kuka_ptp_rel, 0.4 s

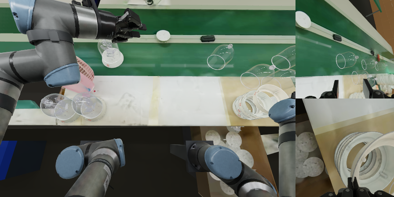R joints -128 -62 -136 -58 95 248, 199 -600 192, 25 -9 -96, 93 -26 26, 3. L joints -80 -70 -120 -51 35 -14, 458 27 419, 42 -76 -50, -9 -58 81, 41. Camera 77 2 758, 33 -1 -94, 0 -100 1

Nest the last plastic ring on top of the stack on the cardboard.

R: PTP_REL {A1 -0.71, A2 -4.15, A3 -5.66, A4 9.96, A5 0.93, A6 -0.53}
R: GRIP(0.0)
